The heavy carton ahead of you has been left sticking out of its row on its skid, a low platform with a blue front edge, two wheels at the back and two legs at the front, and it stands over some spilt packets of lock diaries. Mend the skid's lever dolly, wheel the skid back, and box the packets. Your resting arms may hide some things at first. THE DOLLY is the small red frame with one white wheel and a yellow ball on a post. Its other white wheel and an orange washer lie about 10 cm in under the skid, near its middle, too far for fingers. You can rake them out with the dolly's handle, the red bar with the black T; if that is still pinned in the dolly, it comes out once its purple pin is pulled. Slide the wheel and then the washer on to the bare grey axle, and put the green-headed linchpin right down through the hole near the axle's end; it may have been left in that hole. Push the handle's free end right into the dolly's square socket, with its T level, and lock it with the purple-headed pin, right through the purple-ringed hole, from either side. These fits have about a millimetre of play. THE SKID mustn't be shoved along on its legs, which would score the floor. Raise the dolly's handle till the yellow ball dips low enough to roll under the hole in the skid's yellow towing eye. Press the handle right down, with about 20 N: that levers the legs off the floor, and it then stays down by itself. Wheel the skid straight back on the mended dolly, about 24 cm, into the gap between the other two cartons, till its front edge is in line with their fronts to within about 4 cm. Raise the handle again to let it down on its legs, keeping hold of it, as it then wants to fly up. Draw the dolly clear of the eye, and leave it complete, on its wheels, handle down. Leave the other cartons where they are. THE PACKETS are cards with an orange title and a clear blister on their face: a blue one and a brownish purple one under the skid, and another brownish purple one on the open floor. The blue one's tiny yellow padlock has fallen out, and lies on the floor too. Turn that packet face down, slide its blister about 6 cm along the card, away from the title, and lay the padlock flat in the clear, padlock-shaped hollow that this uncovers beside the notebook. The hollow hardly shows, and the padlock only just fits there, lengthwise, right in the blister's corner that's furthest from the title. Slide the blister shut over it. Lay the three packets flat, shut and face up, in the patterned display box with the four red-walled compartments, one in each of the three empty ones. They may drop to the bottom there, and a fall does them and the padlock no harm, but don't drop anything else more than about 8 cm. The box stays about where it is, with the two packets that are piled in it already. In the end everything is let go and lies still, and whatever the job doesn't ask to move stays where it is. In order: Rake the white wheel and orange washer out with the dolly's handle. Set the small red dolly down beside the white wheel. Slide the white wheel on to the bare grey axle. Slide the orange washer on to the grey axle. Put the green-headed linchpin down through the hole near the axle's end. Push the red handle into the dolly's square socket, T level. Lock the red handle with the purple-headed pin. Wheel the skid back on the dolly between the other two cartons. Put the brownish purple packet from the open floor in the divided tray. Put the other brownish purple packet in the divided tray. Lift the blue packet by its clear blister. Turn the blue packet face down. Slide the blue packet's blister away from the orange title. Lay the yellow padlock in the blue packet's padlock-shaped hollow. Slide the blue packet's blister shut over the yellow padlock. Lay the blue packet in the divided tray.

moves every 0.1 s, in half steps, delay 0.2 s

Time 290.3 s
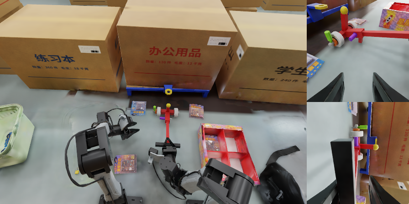C552 R518690333497524597502403524040 L479690354587535536538500408044

R547546451479516487500
R530534432475508492500
R513522419470502496500
R506516431474498498500
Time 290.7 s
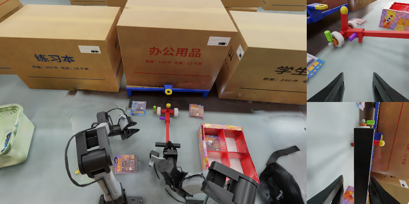C552 R522694328503531595498405531040 L479690354587535536538500408044

R485514455468494502540
R470510476464492506540
R459500485469490510539
R451496483463488516519
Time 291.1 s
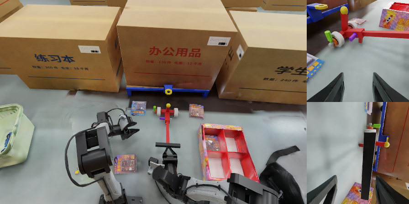C552 R518693320498540592499408540069 L479690354587535536538500408044

R452506477455488513510
R448510473447486513500
R444512470443486514500
R450520467441486512500
